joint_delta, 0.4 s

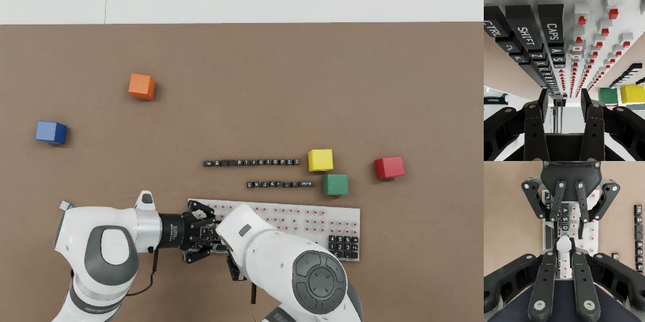R joints 40 -4 6 -131 20 142 -54, 369 36 149, 2 35 -94, 100 -7 0, 15. L joints -11 -2 -20 -145 -83 130 -44, 377 56 64, -7 -81 -58, 100 -10 1, 42. Camera 457 4 867, 11 0 -99, -1 -100 0

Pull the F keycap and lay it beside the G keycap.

R500503501502501503500485 L493473494491489504471501
